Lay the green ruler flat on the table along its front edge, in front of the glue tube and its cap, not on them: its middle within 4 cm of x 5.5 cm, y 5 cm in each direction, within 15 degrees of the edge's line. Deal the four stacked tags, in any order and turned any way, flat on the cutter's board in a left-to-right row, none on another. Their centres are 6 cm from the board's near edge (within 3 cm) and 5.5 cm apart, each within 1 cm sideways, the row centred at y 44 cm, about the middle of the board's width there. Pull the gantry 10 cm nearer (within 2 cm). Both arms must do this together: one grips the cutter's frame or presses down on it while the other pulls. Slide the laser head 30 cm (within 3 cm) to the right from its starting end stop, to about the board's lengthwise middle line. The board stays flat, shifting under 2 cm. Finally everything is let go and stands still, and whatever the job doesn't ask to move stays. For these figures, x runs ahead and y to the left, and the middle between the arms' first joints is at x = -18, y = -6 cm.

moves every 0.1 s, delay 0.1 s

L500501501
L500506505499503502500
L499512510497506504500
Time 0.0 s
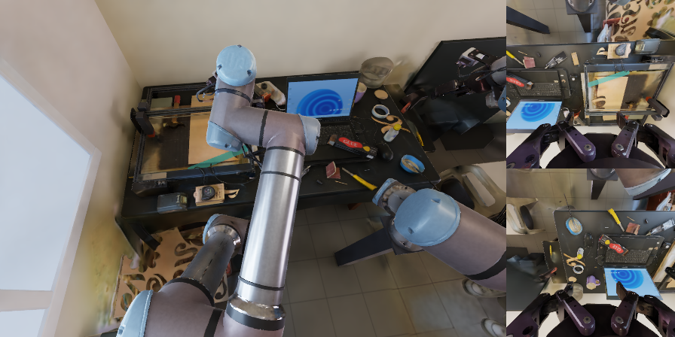C560 R668637403493588547401498490087 L490638381497588547400501491087

L498521517495511506500
L496531524492515508500
L494541530490519510500
L492550534488523511500
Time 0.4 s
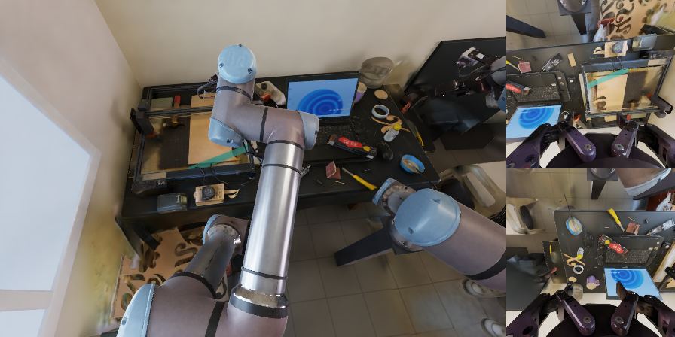C560 R668637403493588547401498490087 L490642384496590544400496499087

L490559536487527512500
L487568537486530512500
L484576536485533512500
L481582534484535511500
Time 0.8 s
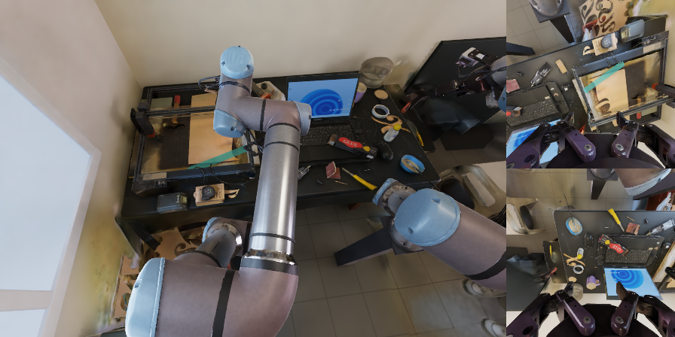C560 R668637403493588547401498490087 L487655393495594535403487521087

L479587531483536510500
L477591527483537508500
L476592521483537506500
L475592516483536505500
